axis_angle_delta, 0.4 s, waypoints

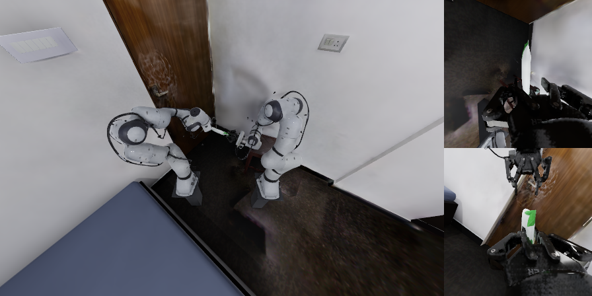R 398 23 253, 39 92 6, 75 -36 55, 24. L 383 129 338, 48 -27 -84, 73 -41 55, 65. Camera -457 5 1114, 62 4 -79, 4 -100 -2

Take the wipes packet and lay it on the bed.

right position: 0.0 0.0 0.0; rotation: 0.03 0.43 0.90 0.1; gripper: 0.0
left position: 4.5 -2.6 -7.6; rotation: 0.41 -0.04 -0.91 0.2; gripper: 5.5
